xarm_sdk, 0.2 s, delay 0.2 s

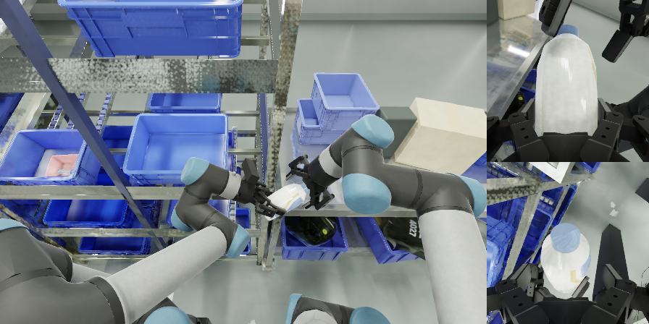R 328 -93 359, 12 37 -92, -84 -46 -29, 85. L 324 -43 301, -3 -85 -53, -94 -16 31, 68. Camera -74 65 946, 66 0 -75, 0 -100 0
right.set_servo_cartesian([328.3, -93.2, 359.5, -162.3, 14.8, -56.8])
right.set_gripper_position(848)
left.set_servo_cartesian([324.0, -43.5, 301.2, 149.4, -52.0, -55.0])
left.set_gripper_position(681)

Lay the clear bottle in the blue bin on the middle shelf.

right.set_servo_cartesian([325.8, -103.7, 383.6, -162.1, 14.6, -56.8])
right.set_gripper_position(850)
left.set_servo_cartesian([323.9, -43.5, 301.1, 149.5, -51.9, -55.1])
left.set_gripper_position(281)
